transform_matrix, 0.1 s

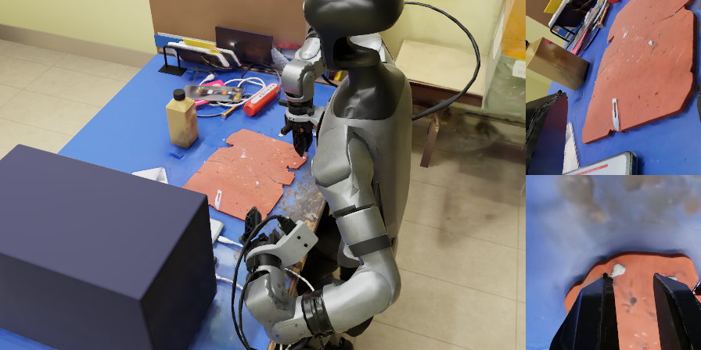R 124 -114 35, -13 3 -99, 25 97 0, 16. L 112 159 85, 36 -92 -14, -58 -11 -81, 56. Camera -111 747 783, 26 -68 -68, -93 -36 0
right matrix: -0.959 0.251 -0.131 0.124 0.249 0.968 0.033 -0.114 0.136 -0.001 -0.991 0.035; gripper: 0.016
left matrix: -0.728 -0.583 0.361 0.112 -0.370 -0.108 -0.923 0.159 0.577 -0.805 -0.137 0.085; gripper: 0.056

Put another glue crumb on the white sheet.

right matrix: -0.956 0.258 -0.136 0.124 0.256 0.966 0.036 -0.115 0.140 0.000 -0.990 0.032; gripper: 0.017
left matrix: -0.729 -0.583 0.360 0.112 -0.369 -0.109 -0.923 0.159 0.577 -0.805 -0.136 0.085; gripper: 0.055
